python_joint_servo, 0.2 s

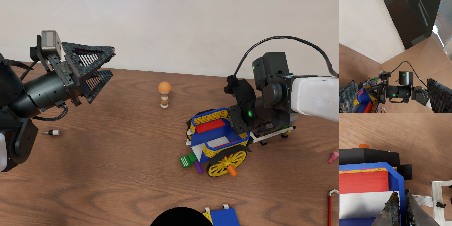R joints 11 99 66 -27 -10 -14, 405 -149 112, 45 24 -86, 46 -89 -1, 5. L joints 8 70 31 50 53 -70, 340 155 315, 68 -73 10, -41 -26 87, 77. Camera -25 2 567, 70 4 -71, 9 -100 3
right.servo_j([0.189, 1.732, 1.144, -0.468, -0.168, -0.247])
right.gripper.move(0.005)
left.servo_j([0.134, 1.215, 0.533, 0.867, 0.923, -1.224])
left.gripper.move(0.077)

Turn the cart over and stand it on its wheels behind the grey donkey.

right.servo_j([0.192, 1.736, 1.150, -0.472, -0.161, -0.250])
right.gripper.move(0.019)
left.gripper.move(0.078)
